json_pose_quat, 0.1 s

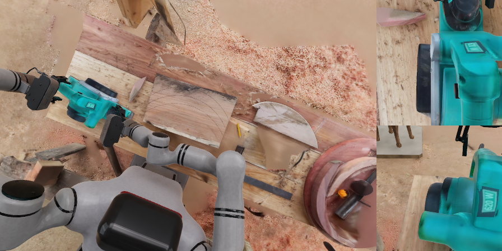R 172 250 93, -4 69 -72, 100 6 0, 63. L 198 438 145, -1 -9 -100, -99 13 0, 63. Camera 322 -4 920, -8 -4 -100, 39 -92 0
{"right": {"position": [0.172, 0.250, 0.093], "rotation": [0.272, -0.637, -0.675, -0.255], "gripper": 0.063}, "left": {"position": [0.198, 0.438, 0.145], "rotation": [0.034, 0.659, -0.751, 0.031], "gripper": 0.063}}

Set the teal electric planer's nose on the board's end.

{"right": {"position": [0.171, 0.252, 0.091], "rotation": [0.272, -0.638, -0.674, -0.254], "gripper": 0.064}, "left": {"position": [0.198, 0.437, 0.140], "gripper": 0.064}}
